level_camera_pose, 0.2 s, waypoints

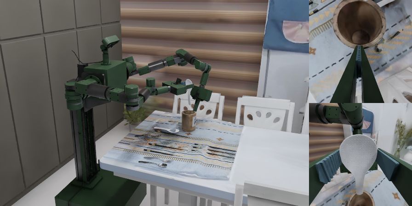R 215 540 1823, 83 -1 55, 55 0 -83, 62. L 270 722 1857, -27 94 -22, -61 1 79, 0. Camera 851, 0 34 94, 100 0 0
R554635706583499555555500417062 L568681714473594478439501579000

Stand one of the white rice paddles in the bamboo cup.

R556642705583498555555500417050 L568681714473594479439501579000
